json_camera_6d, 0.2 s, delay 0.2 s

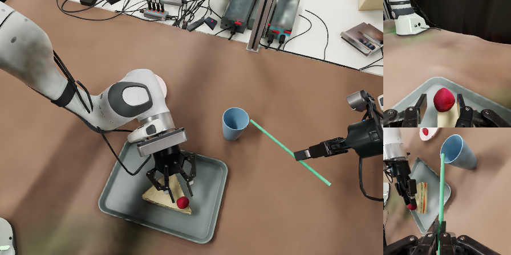R 265 68 593, -70 32 64, 68 2 73, 4. L -27 183 662, 33 94 -2, -94 32 -13, 47. Camera 754, 0 -47 -88
{"right": {"position": [0.265, 0.068, 0.593], "rotation": [-0.227, -0.946, 0.231, 0.681, 0.016, 0.732], "gripper": 0.004}, "left": {"position": [-0.027, 0.183, 0.662], "rotation": [0.112, -0.062, -0.992, -0.938, 0.323, -0.126], "gripper": 0.047}}

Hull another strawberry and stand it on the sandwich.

{"right": {"position": [0.266, 0.068, 0.593], "rotation": [-0.226, -0.946, 0.231, 0.681, 0.016, 0.732], "gripper": 0.000}, "left": {"position": [-0.076, 0.072, 0.681], "rotation": [0.313, 0.290, -0.904, -0.923, 0.317, -0.217], "gripper": 0.048}}
